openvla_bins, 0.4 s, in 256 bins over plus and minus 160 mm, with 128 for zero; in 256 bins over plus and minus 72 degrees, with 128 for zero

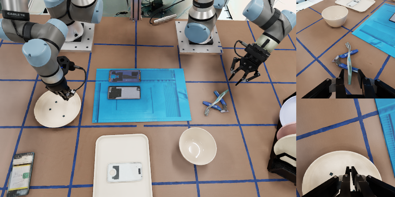R -367 -4 861, -6 47 88, 96 26 -7, 7. L 393 -79 877, -50 75 43, -68 -65 34, 33. Camera 814, 7 -48 -88

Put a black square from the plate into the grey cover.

206 116 134 129 119 111 0 128 128 128 128 128 128 93
